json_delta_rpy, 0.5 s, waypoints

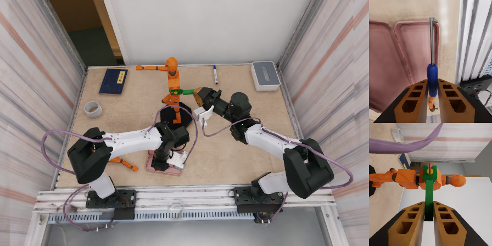R 336 -52 281, 61 79 0, -1 0 100, 14. L 126 98 64, -8 13 -99, -98 18 10, 15. Camera -171 4 939, 50 -1 -87, -2 -100 0

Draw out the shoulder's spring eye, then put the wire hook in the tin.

{"right": {"position": {"x": 1.1, "y": -1.9, "z": -0.2}, "rotation": {"roll": -0.1, "pitch": 0.2, "yaw": 0.4}, "grip": 0.00}, "left": {"position": {"x": -3.8, "y": 6.5, "z": 2.1}, "rotation": {"roll": 1.6, "pitch": 0.9, "yaw": -0.1}, "grip": 0.00}}
